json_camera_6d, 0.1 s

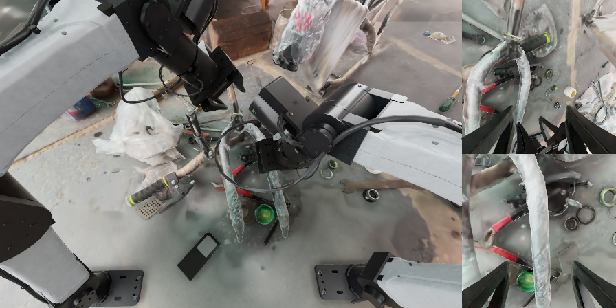R 108 13 455, -4 18 98, 99 -11 6, 66. L 1 -129 420, 54 18 82, 73 -59 -35, 53. Camera 551, 1 -48 -88
{"right": {"position": [0.108, 0.013, 0.455], "rotation": [-0.123, -0.976, 0.179, 0.992, -0.114, 0.059], "gripper": 0.066}, "left": {"position": [0.001, -0.129, 0.420], "rotation": [-0.426, -0.787, 0.447, 0.726, -0.592, -0.350], "gripper": 0.053}}

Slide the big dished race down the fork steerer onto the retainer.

{"right": {"position": [0.139, 0.010, 0.458], "rotation": [-0.158, -0.964, 0.215, 0.986, -0.143, 0.084], "gripper": 0.066}, "left": {"position": [-0.004, -0.105, 0.417], "rotation": [-0.492, -0.704, 0.512, 0.666, -0.683, -0.300], "gripper": 0.053}}
